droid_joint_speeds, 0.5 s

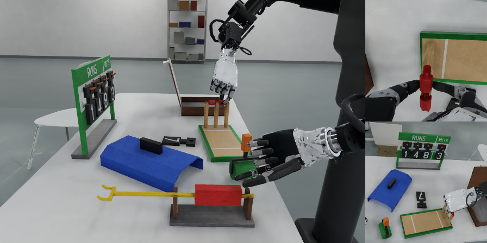R joints 95 -21 -39 73 -114 -25 29, 384 -82 107, 19 -7 -98, -21 97 -11, 14, tips -1 108 196, -2 157 203, -11 117 143, -31 122 144, -48 130 145. L joints -34 70 -1 -97 -148 5 25, 355 354 83, 79 32 -52, 9 -90 -42, 69, tips 25 85 198, 27 179 208, 31 119 145, 49 121 142, 66 128 140. Camera 427 808 370, 10 -93 -36, -99 -11 1

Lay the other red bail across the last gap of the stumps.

[0.00, 0.00, 0.00, 0.00, 0.00, 0.00, 0.00, 0.71, 0.000, -0.002, 0.000, 0.000, 0.004, 0.001, 0.000, 0.000, 0.000, 0.000, 0.000, 0.000, 0.000, 0.000, 0.000, 0.00, 0.00, 0.00, 0.00, 0.00, 0.00, 0.00, 0.25, 0.000, 0.000, 0.000, 0.000, 0.000, 0.000, 0.000, 0.000, 0.000, 0.000, 0.000, 0.000, 0.000, 0.000, 0.000]
